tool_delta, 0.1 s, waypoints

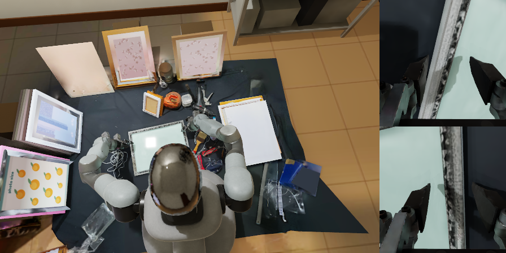R -66 1582 501, -42 91 5, 90 41 12, 46. L -479 1581 392, 37 91 20, 80 -42 42, 46. Camera 1605, -1 95 32, 100 2 0

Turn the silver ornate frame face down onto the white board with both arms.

R498502504500499500499 L500499505500500500499
